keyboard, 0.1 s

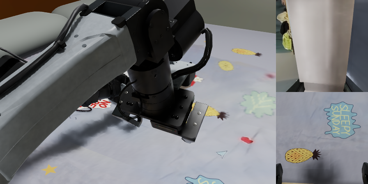R 45 302 408, 19 89 40, 89 2 -46, 96. L -19 478 905, 63 25 73, -16 97 -20, 38. Camera 852, 0 49 87, 100 0 0

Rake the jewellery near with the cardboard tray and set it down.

R> z2 L> d1 f7 w2 x38
